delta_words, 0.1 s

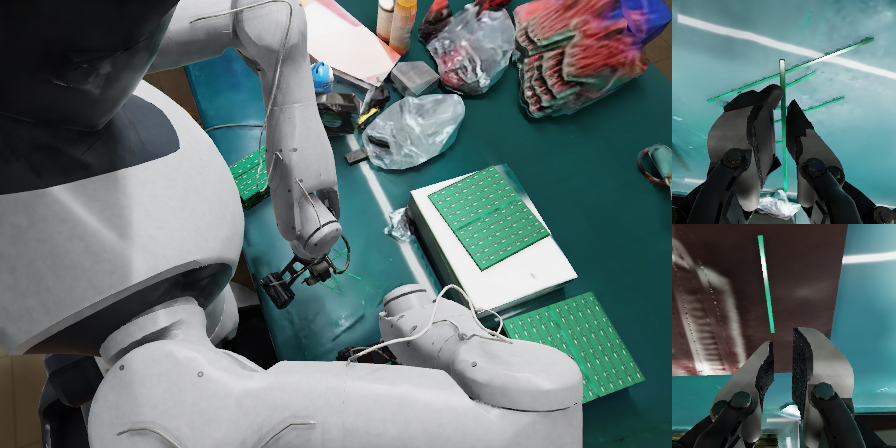R 123 918 181, 0 100 0, -31 0 95, 11. L -46 911 352, 0 100 1, -63 -1 78, 2. Camera 968, 0 89 46, 100 0 0

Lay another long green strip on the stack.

R left 7 down 1 away 16 cw 1 close 1 L left 10 up 10 away 21 tipaway 0 close 2
